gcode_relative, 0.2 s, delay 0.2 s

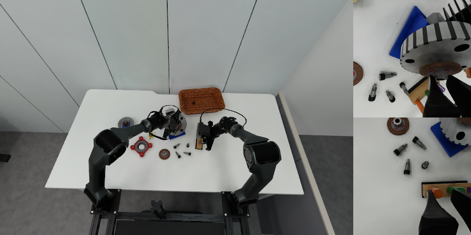R 306 -161 102, 6 41 -91, 99 -14 0, 33. L 377 -19 122, 35 -35 -87, 74 -47 49, 22. Camera -117 -13 1014, 52 -1 -85, 2 -100 2

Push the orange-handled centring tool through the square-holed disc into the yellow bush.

T1 G91 G1 X-1.7 Y0.3 Z-7.4 A0.0 B0.0 C0.0 S33.7
T2 G91 G1 X0.0 Y0.0 Z0.0 A0.0 B0.0 C0.0 S0.0
